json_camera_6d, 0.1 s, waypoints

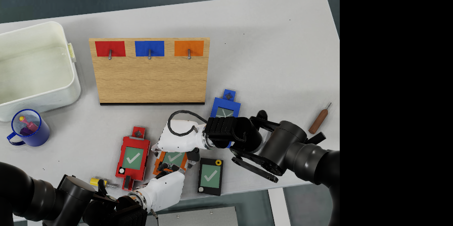R 7 120 1106, -20 80 56, -94 -31 12, 75, tips -69 103 178, -72 194 188, -67 123 143, -86 121 132, -107 126 124. L -30 173 1084, -22 1 98, 98 1 22, 23, tips 30 115 191, 33 175 200, 40 128 150, 61 130 141, 81 136 135. Camera 1117, 0 -35 -94
{"right": {"position": [0.007, 0.120, 1.106], "rotation": [-0.269, 0.509, -0.818, -0.943, -0.311, 0.116], "gripper": 0.075, "thumb": [-0.069, 0.103, 0.178], "index": [-0.072, 0.194, 0.188], "middle": [-0.067, 0.123, 0.143], "ring": [-0.086, 0.121, 0.132], "little": [-0.107, 0.126, 0.124]}, "left": {"position": [-0.030, 0.173, 1.084], "rotation": [0.012, -1.000, 0.009, 0.975, 0.014, 0.220], "gripper": 0.023, "thumb": [0.030, 0.115, 0.191], "index": [0.033, 0.175, 0.200], "middle": [0.040, 0.128, 0.150], "ring": [0.061, 0.130, 0.141], "little": [0.081, 0.136, 0.135]}}

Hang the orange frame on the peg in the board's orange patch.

{"right": {"position": [0.007, 0.120, 1.106], "rotation": [-0.263, 0.509, -0.820, -0.945, -0.307, 0.113], "gripper": 0.059, "thumb": [-0.069, 0.103, 0.178], "index": [-0.072, 0.194, 0.188], "middle": [-0.067, 0.123, 0.143], "ring": [-0.086, 0.121, 0.132], "little": [-0.107, 0.126, 0.124]}, "left": {"position": [-0.030, 0.180, 1.096], "rotation": [0.010, -1.000, 0.013, 0.974, 0.012, 0.224], "gripper": 0.022, "thumb": [0.030, 0.116, 0.191], "index": [0.033, 0.174, 0.200], "middle": [0.040, 0.128, 0.150], "ring": [0.061, 0.130, 0.141], "little": [0.081, 0.136, 0.135]}}
